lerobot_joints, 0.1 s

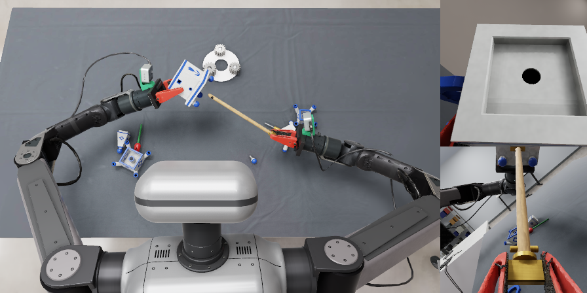R joints 2 115 -73 109 -40 -105, 373 -205 179, 26 96 7, 77 -16 -62, 24. L joints -13 146 -99 61 -50 -82, 497 66 265, 13 -93 35, -77 13 63, 70. Camera 30 -19 1142, 31 -2 -95, -3 -100 1
{"right_j1.pos": 2.1, "right_j2.pos": 115.2, "right_j3.pos": -73.0, "right_j4.pos": 109.3, "right_j5.pos": -40.4, "right_j6.pos": -104.9, "right_grip.pos": 24, "left_j1.pos": -13.2, "left_j2.pos": 146.2, "left_j3.pos": -98.9, "left_j4.pos": 60.7, "left_j5.pos": -50.3, "left_j6.pos": -81.8, "left_grip.pos": 71}

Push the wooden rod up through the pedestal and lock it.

{"right_j1.pos": 2.4, "right_j2.pos": 115.9, "right_j3.pos": -72.8, "right_j4.pos": 109.8, "right_j5.pos": -40.0, "right_j6.pos": -105.0, "right_grip.pos": 0, "left_j1.pos": -13.2, "left_j2.pos": 146.3, "left_j3.pos": -99.3, "left_j4.pos": 60.4, "left_j5.pos": -50.9, "left_j6.pos": -81.8, "left_grip.pos": 29}
